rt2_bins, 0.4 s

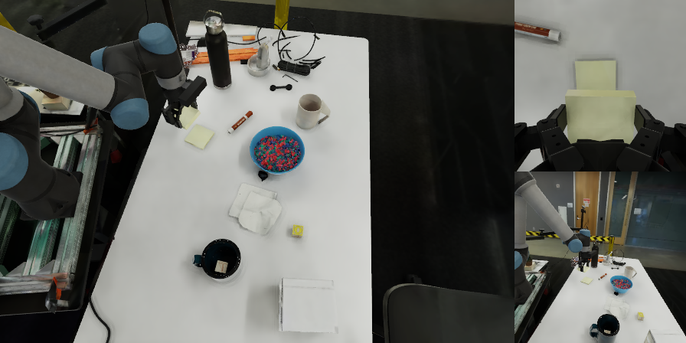R 375 235 122, 3 -2 -100, -56 -83 0, 73. Camera 558 -362 878, 3 45 -89, 100 -7 0

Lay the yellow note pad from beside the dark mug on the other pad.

0 128 128 128 128 128 129 156
